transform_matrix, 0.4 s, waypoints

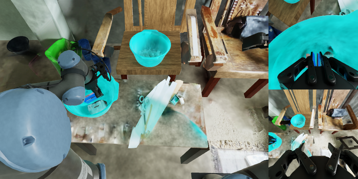R 379 -360 443, 50 2 -87, 1 -100 -1, 87. L 447 200 50, 10 -17 -98, -85 -53 1, 28. Camera 2 -11 847, 50 3 -86, 2 -100 -3
right matrix: 0.865 0.007 0.501 0.379 -0.001 -1.000 0.016 -0.360 0.501 -0.014 -0.865 0.443; gripper: 0.087
left matrix: 0.521 -0.848 0.099 0.447 -0.830 -0.530 -0.175 0.200 0.201 0.009 -0.980 0.050; gripper: 0.028

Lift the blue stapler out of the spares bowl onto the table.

left matrix: 0.520 -0.848 0.105 0.438 -0.830 -0.530 -0.174 0.170 0.203 0.003 -0.979 0.146; gripper: 0.000
